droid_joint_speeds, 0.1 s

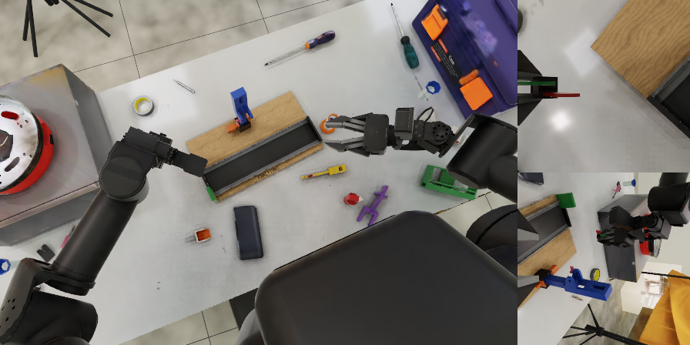R joints 44 -57 -7 -126 -28 -5 29, 300 -185 240, 47 81 -36, 88 -47 10, 34. L joints -35 45 -58 -97 -55 6 -74, 454 228 93, 27 12 -96, -74 66 -12, 13. Camera 158 49 893, 18 -7 -98, -36 -93 0

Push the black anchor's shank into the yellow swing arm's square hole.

[-0.93, 0.01, 0.78, 0.23, 0.25, -0.25, 0.56, 0.69, 0.20, -0.11, 0.31, -0.37, 0.66, 0.29, -0.16, 1.00]
